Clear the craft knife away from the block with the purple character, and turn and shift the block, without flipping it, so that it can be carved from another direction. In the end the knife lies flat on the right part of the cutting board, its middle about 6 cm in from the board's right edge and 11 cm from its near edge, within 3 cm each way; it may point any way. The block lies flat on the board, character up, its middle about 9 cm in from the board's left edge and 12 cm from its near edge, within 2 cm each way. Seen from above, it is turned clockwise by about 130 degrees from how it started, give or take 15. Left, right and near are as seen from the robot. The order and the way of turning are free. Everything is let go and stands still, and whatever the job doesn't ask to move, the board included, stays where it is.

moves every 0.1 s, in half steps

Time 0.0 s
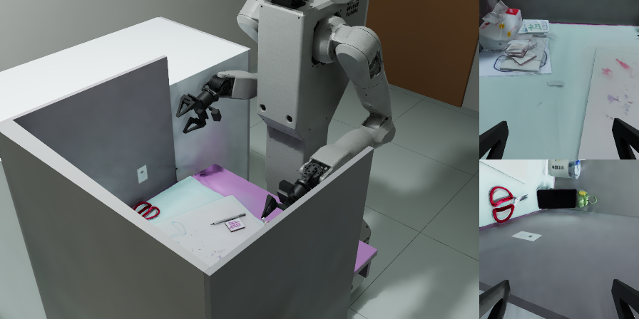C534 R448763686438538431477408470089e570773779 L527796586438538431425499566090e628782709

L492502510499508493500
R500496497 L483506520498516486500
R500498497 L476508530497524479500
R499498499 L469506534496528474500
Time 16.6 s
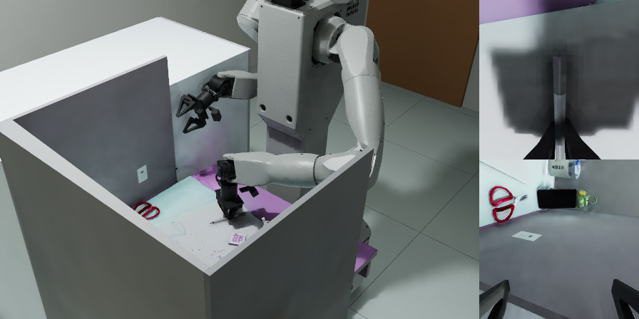C534 R448763686438538431477408470089e570773779 L492828633500600501541501409008e589748590

L500456500
L498464491
L495480488
L499496493
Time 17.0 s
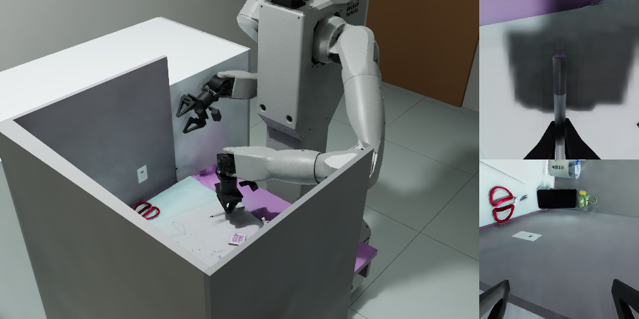C534 R448763686438538431477408470089e570773779 L491822633499600501540501408008e589746588

L502498496
L502498496
L502498496
L502498496
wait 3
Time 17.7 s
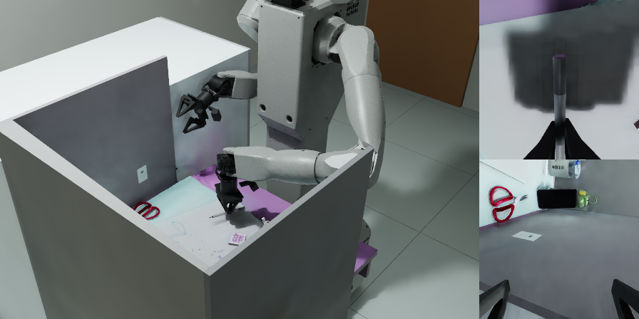C534 R448763686438538431477408470089e570773779 L492822633499600501540501409008e589746588

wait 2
L485498513
L469496528
L454500539
L449500549
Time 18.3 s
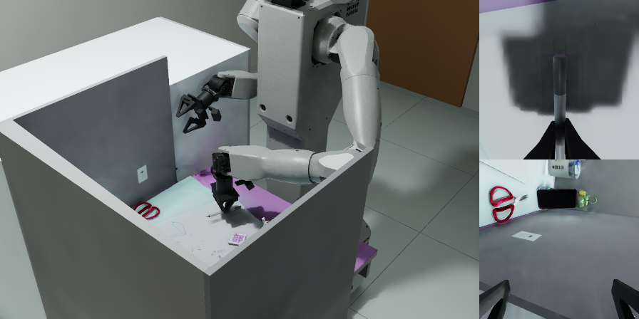C534 R448763686438538431477408470089e570773779 L487822635500600500541500409008e584747590

L458502540
L473502527
L485512516
L489518515
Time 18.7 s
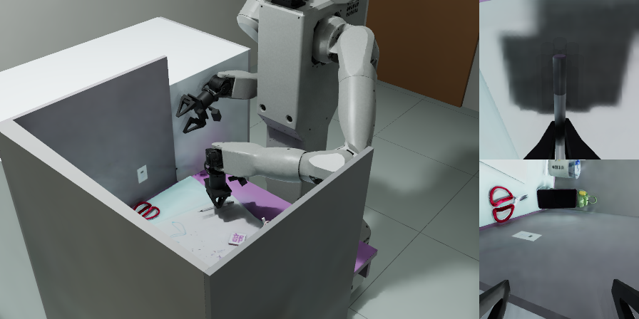C534 R448763686438538431477408470089e570773779 L482823640499600500540501408008e578749592

L491520511
L491518511
L492510515
L495512513
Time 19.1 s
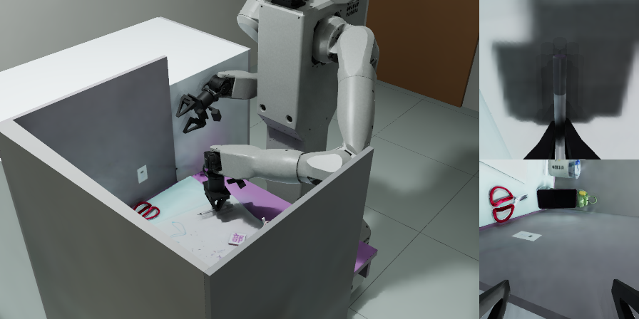C534 R448763686438538431477408470089e570773779 L481825640500600500541500409008e577750593

L497514508
L500514506
L501512507e504514510
L500510508
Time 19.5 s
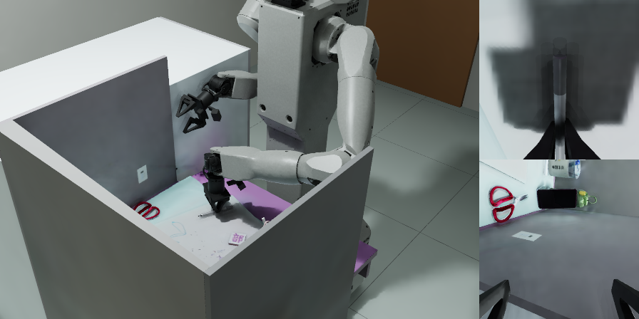C534 R448763686438538431477408470089e570773779 L481827641500600500541500409008e577751594

L500508508500500500520
L498504507500502500520
L497502506500502500517
L497500506
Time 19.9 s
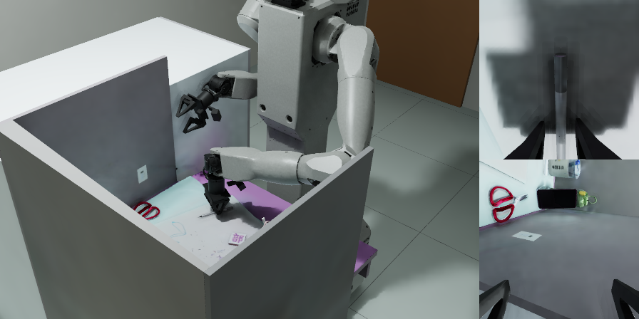C534 R448763686438538431477408470089e570773779 L481828641500600500541500409026e577752595

L496500504
L497500506
L498500504
hold
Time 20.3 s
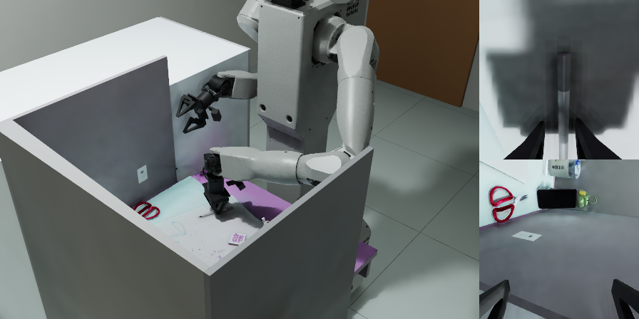C534 R448763686438538431477408470089e570773779 L481828641500600500541500409026e577752595

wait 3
L500486500
L500472500
L500442494501500501517
L498416489501500501517
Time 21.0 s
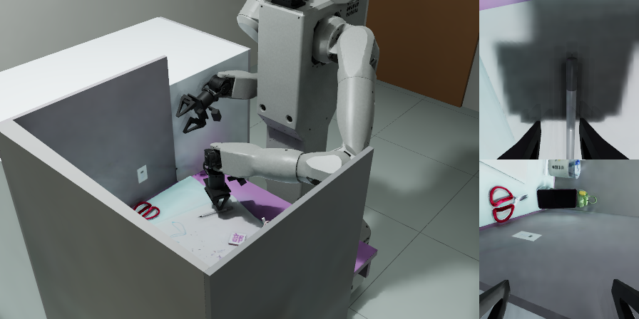C534 R448763686438538431477408470089e570773779 L482822644501600501539501408037e576751594

L492402467499498501527
L491406451497498503518
L494428452497498503520
L499446455499498501511e503442462
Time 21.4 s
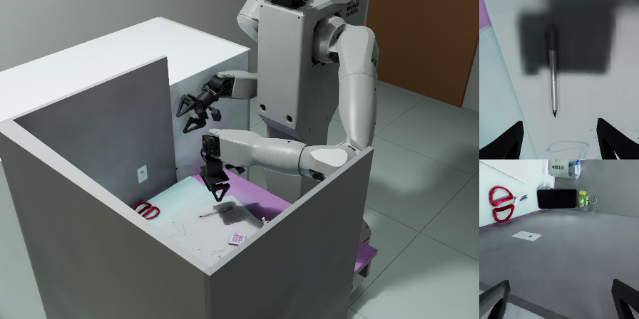C534 R448763686438538431477408470089e570773779 L480806637499600501540501409066e577743588

L500470473500498500506e500458473
L498484483
L495490491
L503502497
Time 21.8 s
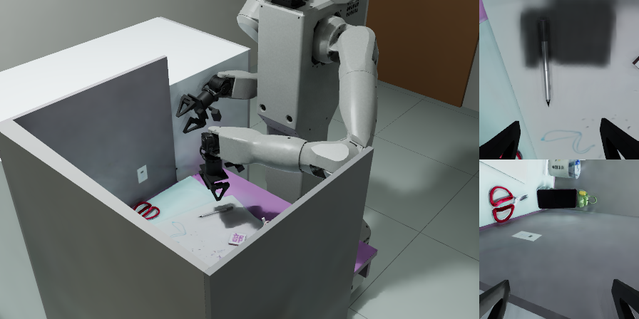C534 R448763686438538431477408470089e570773779 L479803634499600500540501409069e576738585

hold
hold
hold
hold
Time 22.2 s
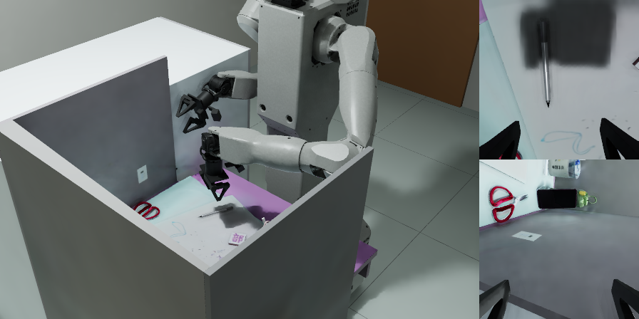C534 R448763686438538431477408470089e570773779 L480803634499600500540501408069e576738585

hold
hold
hold
hold
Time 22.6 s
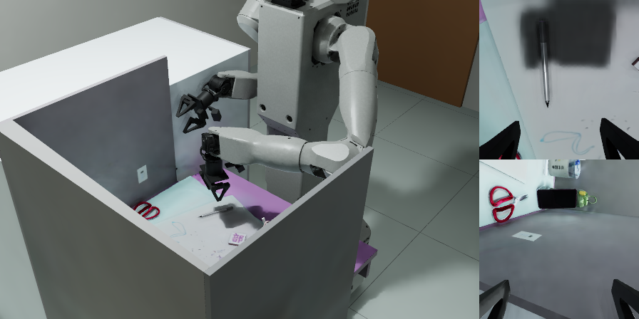C534 R448763686438538431477408470089e570773779 L480803634499600500540501409069e577738585

hold
hold
hold
hold
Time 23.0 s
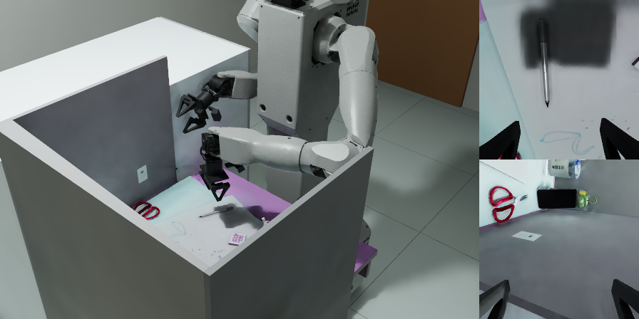C534 R448763686438538431477408470089e570773779 L480803634499600500540501409069e577738585

done
